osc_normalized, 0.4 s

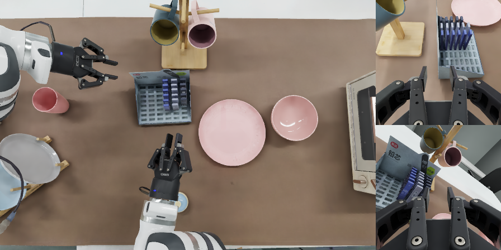R 482 35 181, 97 -17 -18, -3 -81 59, 32. L 681 212 168, 0 -76 -65, -100 0 0, 40. Camera 439 -1 854, 12 0 -99, -1 -100 0

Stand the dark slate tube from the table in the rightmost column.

[0.000, 0.000, 0.000, 0.000, 0.000, 0.000, 0.29, 0.003, 0.018, 0.021, 0.000, 0.000, 0.000, 0.09]
